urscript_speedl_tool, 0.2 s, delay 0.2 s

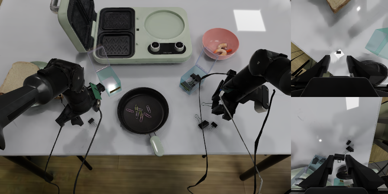R 215 614 301, -26 97 3, -27 -4 -96, 30. L -175 624 272, -1 100 -1, 66 1 75, 44. Camera 680, 0 88 47, 100 0 0

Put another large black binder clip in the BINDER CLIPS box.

speedl(in_tool([-0.047, -0.073, -0.055, 0.19, 0.16, -0.66]), a=5) # right
rq_move(200) # right
speedl(in_tool([0.000, 0.000, 0.000, 0.00, 0.00, 0.00]), a=5) # left
rq_move(117) # left
